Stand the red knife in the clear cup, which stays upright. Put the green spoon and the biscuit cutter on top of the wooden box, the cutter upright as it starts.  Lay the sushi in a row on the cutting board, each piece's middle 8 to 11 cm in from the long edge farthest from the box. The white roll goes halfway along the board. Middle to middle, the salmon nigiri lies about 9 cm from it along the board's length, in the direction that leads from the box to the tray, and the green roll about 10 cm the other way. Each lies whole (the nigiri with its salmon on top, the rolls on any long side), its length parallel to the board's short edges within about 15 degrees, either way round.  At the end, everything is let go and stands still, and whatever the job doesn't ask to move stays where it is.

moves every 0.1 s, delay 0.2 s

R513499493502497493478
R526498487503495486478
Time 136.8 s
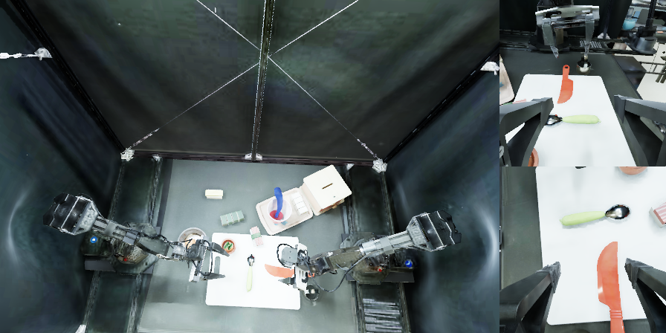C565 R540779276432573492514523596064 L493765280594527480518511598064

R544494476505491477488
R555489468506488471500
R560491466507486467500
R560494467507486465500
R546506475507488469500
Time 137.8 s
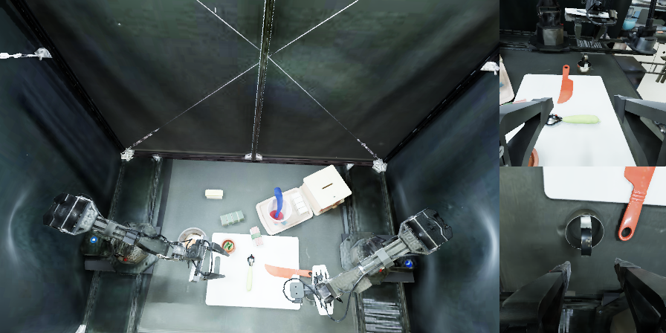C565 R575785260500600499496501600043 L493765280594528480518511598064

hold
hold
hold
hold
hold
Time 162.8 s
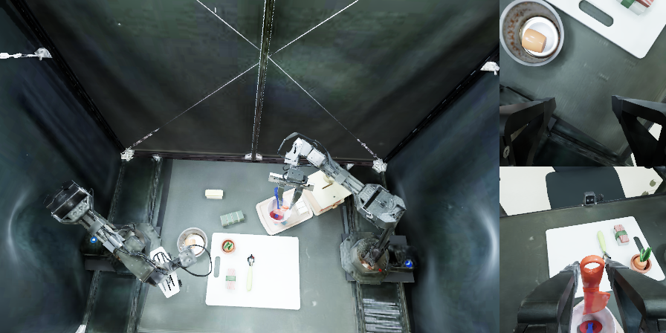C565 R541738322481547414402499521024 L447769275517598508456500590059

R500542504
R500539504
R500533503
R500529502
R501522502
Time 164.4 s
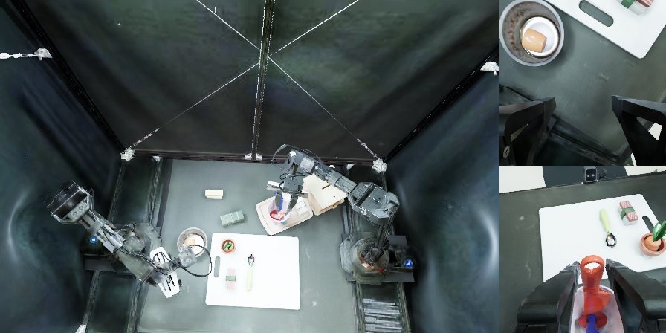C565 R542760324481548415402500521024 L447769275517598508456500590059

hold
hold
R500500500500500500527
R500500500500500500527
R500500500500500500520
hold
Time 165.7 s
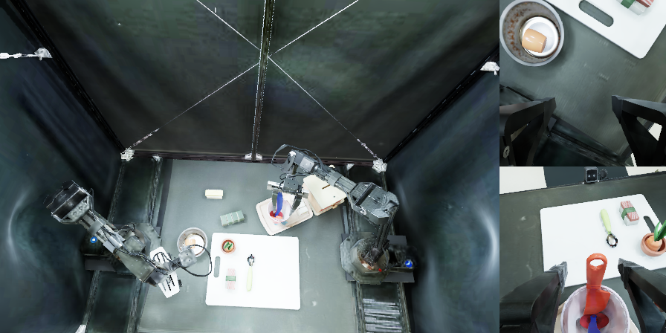C565 R542759324482548414402501521049 L447769275517598508456500590059

R469471509519519487512
R459493505523522484512
R451518502525523482507
R447533502525524482500
R446545503524524483500
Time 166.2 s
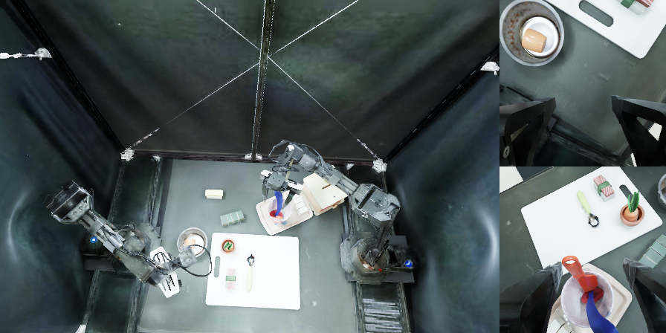C565 R532752329475569432414516548060 L447769275517598508456500590059

R446549504523523483500
R447549504523522483500
R448549504523522483500
R452548503523521484500
R457546503522520485500
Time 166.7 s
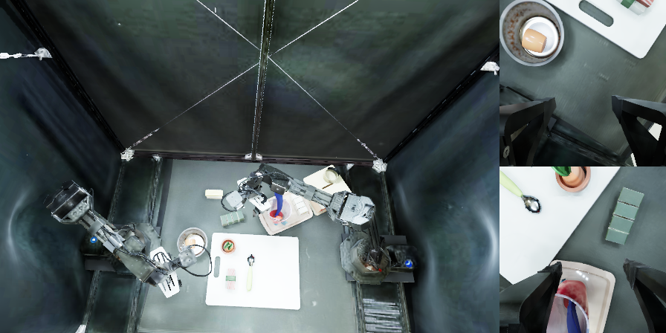C565 R510774331484593468446518582061 L447769275517598508456500590059

R470538503518515488500
R480531502514512491500
R488518503509506497500
R493508503505502501500
R494498501503500503500
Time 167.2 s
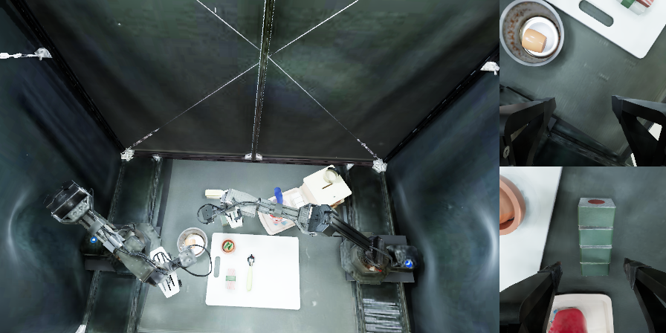C565 R498796332502600495471506596061 L447769275517598508456500590059

R496495500
R497493499
R496492500
R496492500
R497492500
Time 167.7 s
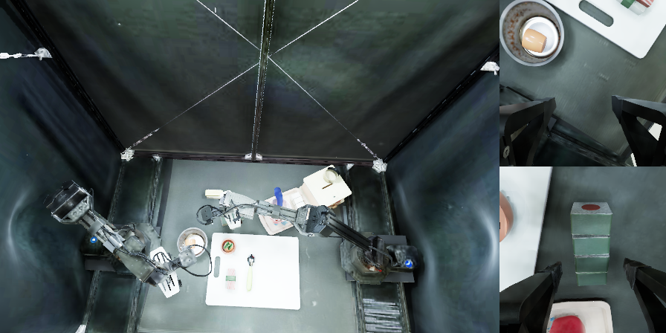C565 R497799333503600497472503596061 L447769275517598508456500590059

R496492499
R497492499
R497492499
R498493500
R498493500
R498494500
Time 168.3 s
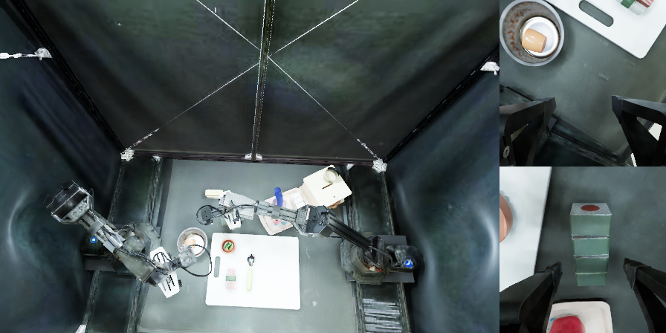C565 R497799333502600498473502596061 L447769275517598508456500590059

R498495500
R499496500
R500498500
hold
hold
hold
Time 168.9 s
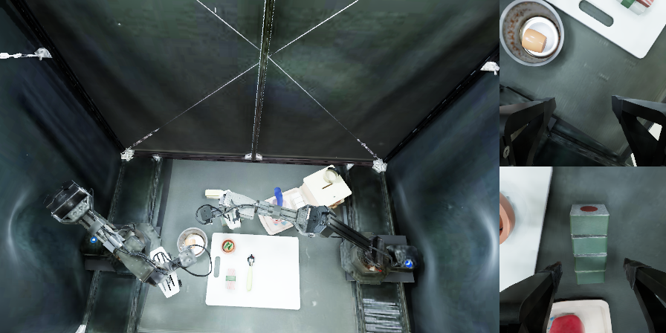C565 R496797333501600499473502596061 L447769275517598508456500590059

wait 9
R500509500
R500519500
R501526501
R501529501
R502525501
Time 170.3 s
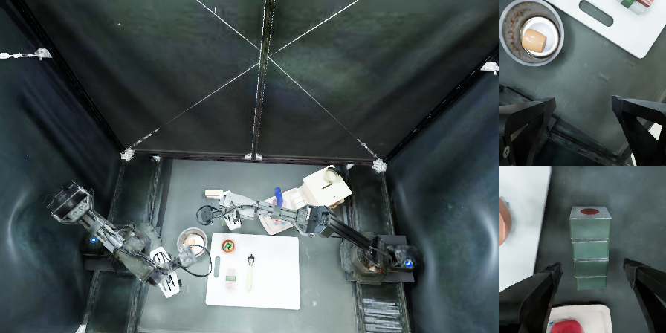C565 R496800333500600499472501596061 L447769275517598508456500590059

R502521501
R502516501
R503514501
R503513501
R503512501
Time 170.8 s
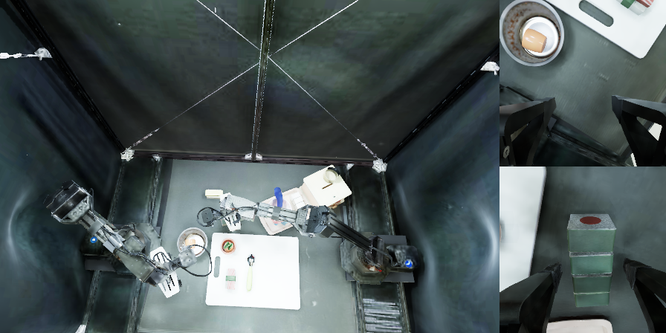C565 R496805333499600499472501596061 L447769275517598508456500590059

R503511501
R503511501
R503510501
R502507500
R501504500
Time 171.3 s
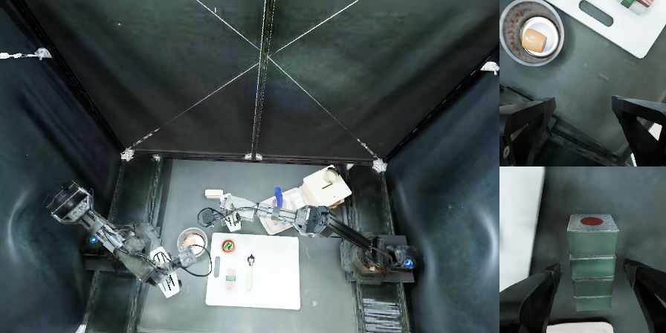C565 R496807333500600499472501596061 L447769275517598508456500590059

R501502500
hold
hold
hold
R500499501500500500461
R500499501500501500461
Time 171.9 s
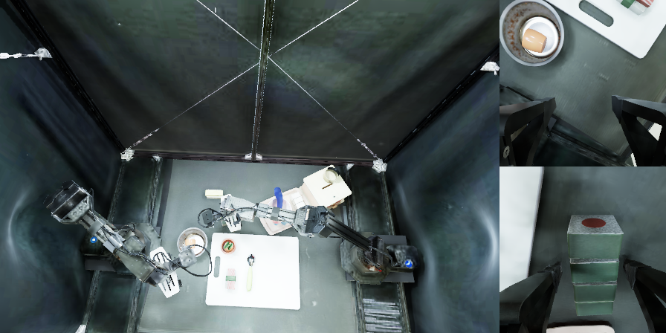C565 R497809333501600498472502596061 L447769275517598508456500590059

R500500500500501500474
R499500500500500500485
R500500501500500500485
R499500500500500500485
R501489499
R502479497
R510460485
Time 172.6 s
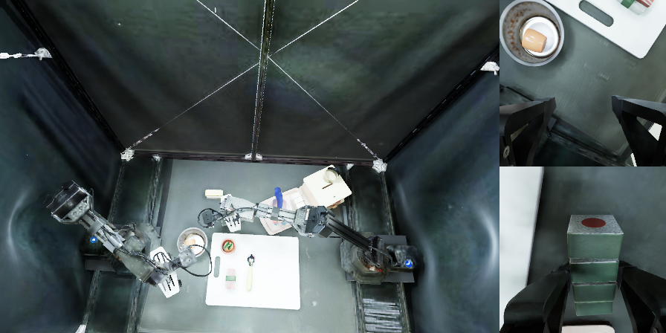C565 R497809333501600498472502596038 L447769275517598508456500590059

R517442473
R526437460500490504490
R531443450500480503490
R537459444500471503490
R540472441500466502490
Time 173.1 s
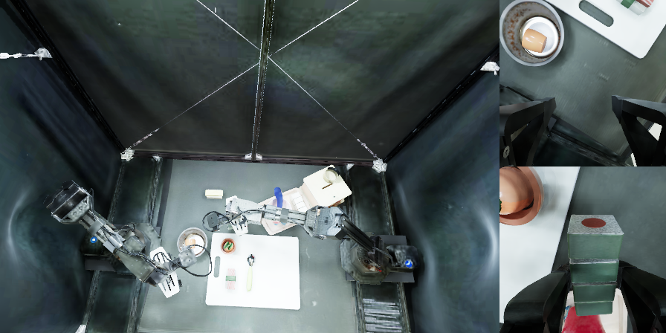C565 R505794324503600498468503595038 L447769275517598508456500590059

R543487441500465502490
R544498441500466502490
R544505443500468502490
R543508444500468502490
R541512448500469501490
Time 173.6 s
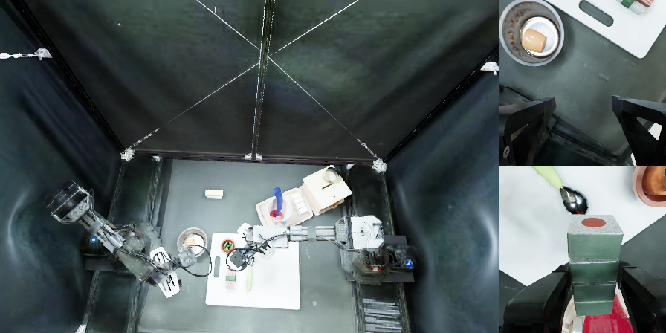C565 R523787300503600499426503567038 L447769275517598508456500590059

R538515452500470501490
R532519459500473501490
R528522464500475500490
R522524473500479500490
R517525480500482500490
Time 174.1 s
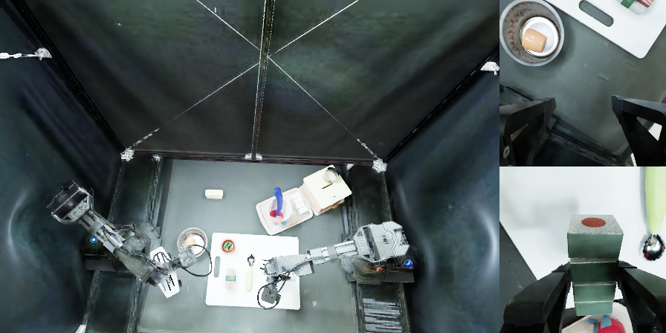C565 R538794279502600500404502528038 L447769275517598508456500590059

R512523487500487501490
R509524492500491500490
R506520495500495499490
R505517498501497498490
R505512499
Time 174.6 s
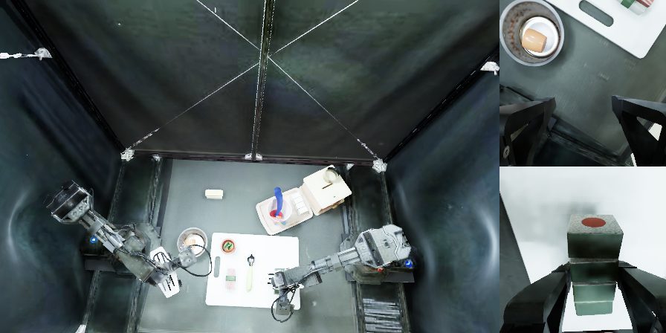C565 R542803272500600499400500507038 L447769275517598508456500590059

R505508499
R504507499
R505506499
R505506499
R504506499
R503504499
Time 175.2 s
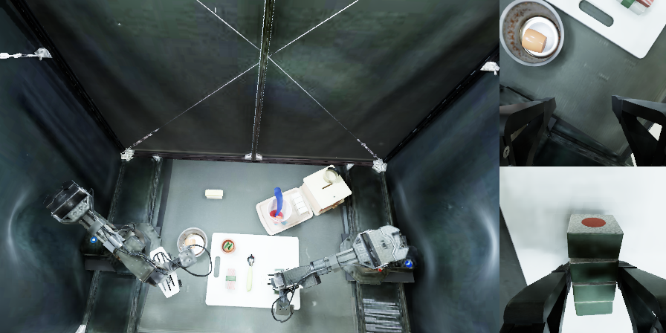C565 R543805272501600500400501506038 L447769275517598508456500590059

R502503499
hold
hold
hold
hold
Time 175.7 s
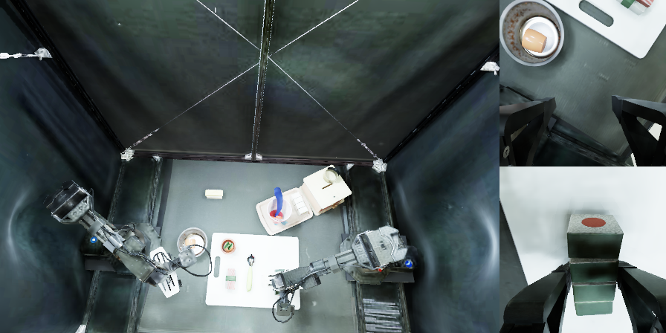C565 R543806271502600500400502505038 L447769275517598508456500590059

R500500500500500500523
R500500500500500500523
R501500500500500500517
hold
hold
hold
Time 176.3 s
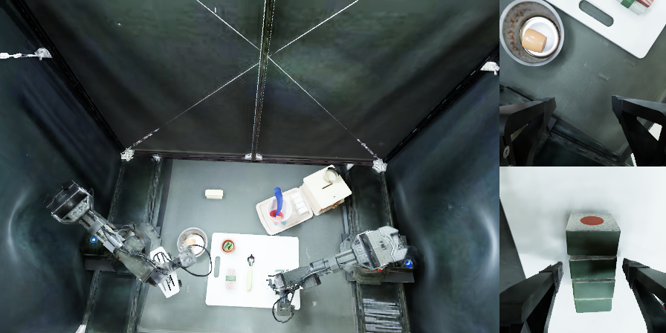C565 R544806271502600500400502505059 L447769275517598508456500590059

hold
R500489501
R500479500
R492458501
R484441501499501502500
R470437502499502502486
R459439505499503502486
